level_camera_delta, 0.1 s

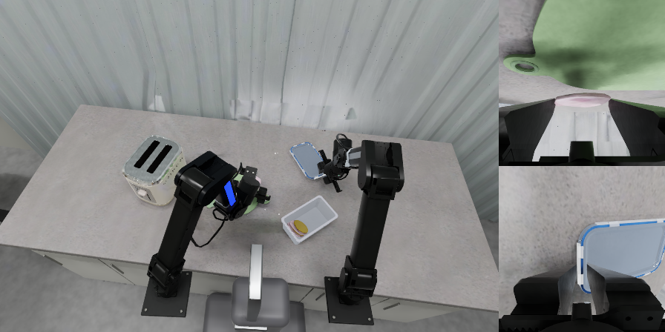R 310 956 616, -15 93 35, -35 -38 86, 13. L 23 940 549, 21 64 74, -96 0 28, 64. Camera 984, 2 82 57, 100 -2 0

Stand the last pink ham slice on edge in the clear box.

R497447509505499502487 L516475495483506508484
